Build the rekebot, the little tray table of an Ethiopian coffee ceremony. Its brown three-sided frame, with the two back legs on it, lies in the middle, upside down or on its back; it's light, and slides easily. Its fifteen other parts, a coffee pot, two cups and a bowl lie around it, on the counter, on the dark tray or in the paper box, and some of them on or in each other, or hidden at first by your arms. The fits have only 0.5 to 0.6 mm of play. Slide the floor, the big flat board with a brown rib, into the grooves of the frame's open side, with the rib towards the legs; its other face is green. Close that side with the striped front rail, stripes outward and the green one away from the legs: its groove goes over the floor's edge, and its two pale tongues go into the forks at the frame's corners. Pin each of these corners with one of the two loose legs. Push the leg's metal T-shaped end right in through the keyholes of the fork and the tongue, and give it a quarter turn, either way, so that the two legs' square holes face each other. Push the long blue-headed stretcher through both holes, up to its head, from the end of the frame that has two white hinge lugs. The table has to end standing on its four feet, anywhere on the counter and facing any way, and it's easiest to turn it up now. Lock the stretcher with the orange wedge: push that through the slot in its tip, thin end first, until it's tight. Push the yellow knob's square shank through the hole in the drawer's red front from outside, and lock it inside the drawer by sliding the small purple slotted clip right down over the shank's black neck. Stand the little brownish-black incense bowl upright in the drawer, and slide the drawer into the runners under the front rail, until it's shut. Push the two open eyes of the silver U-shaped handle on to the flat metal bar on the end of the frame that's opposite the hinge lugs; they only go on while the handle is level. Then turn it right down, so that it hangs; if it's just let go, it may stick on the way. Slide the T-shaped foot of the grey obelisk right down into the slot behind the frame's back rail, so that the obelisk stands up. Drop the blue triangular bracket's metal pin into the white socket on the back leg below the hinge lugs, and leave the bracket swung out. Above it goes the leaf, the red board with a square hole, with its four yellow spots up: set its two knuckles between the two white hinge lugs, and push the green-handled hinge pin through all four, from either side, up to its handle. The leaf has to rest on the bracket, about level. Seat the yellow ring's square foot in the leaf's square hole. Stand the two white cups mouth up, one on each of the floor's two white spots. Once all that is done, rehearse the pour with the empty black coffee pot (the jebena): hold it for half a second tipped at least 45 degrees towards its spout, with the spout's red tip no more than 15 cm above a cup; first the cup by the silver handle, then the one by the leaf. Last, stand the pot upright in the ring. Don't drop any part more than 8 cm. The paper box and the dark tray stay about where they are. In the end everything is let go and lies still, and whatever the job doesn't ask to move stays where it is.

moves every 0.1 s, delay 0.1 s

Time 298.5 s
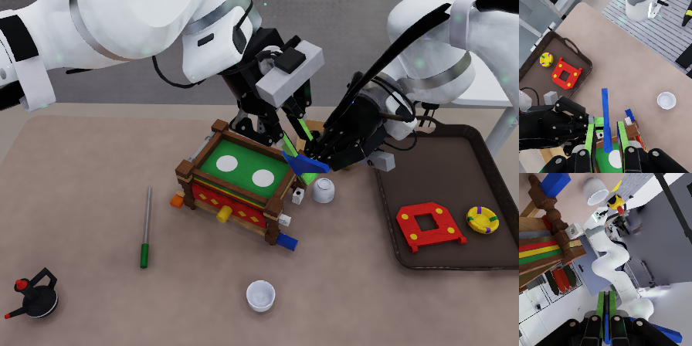C551 R517631359432526432554455429008e596570301 L513604353549585484432526431028e401553273

L507511498
L506508499
L505506499
L507509498
L506508499500500499500
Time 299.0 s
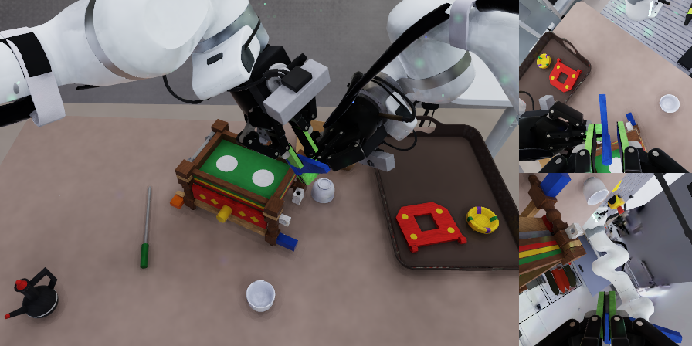C551 R517631359432526432554455429008e596570301 L515609352550585483432526432028e401553273

L504504500
L503503500
L504504499
L505506499
L505506499
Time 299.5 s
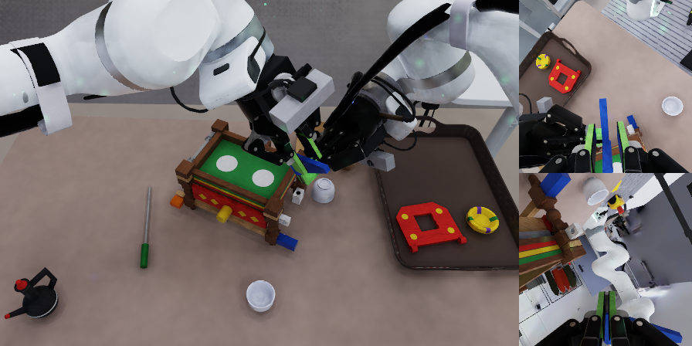C551 R517631359432526432554455429008e596570301 L517612351550585484432527432028e402553273

L503503500500500499471
L502501500500500499471
L501500500500501499473
L501500500500501499483
L501499500500500500491
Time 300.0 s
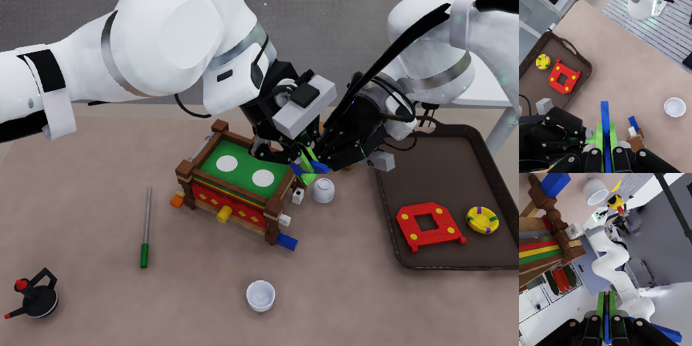C551 R517631359432526432554455429008e596570301 L518613351550585484432527432008e403553273

L501499500500500500491
R500500500500500500516 L501499500500500500492
R500500500500500500516
R500500500500500500516
R500500500500500500507
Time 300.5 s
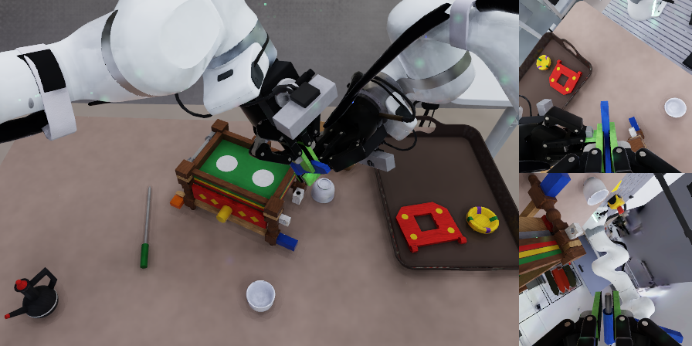C551 R517631359432526432554455429020e596570301 L518613351551585484432527432008e403553273

hold
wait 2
R506498507
R513495514
R518488519
R519484519
